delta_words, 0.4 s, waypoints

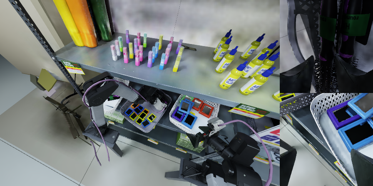R 295 568 188, -40 37 84, 91 3 42, 86. L 114 649 493, 63 63 45, -44 77 -46, 33. Camera 700, 0 79 62, 100 0 0

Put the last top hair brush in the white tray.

R right 1 up 11 away 1 tipaway 2 tipright 1 open 1 L right 8 down 12 away 8 tipaway 1 cw 1 close 1
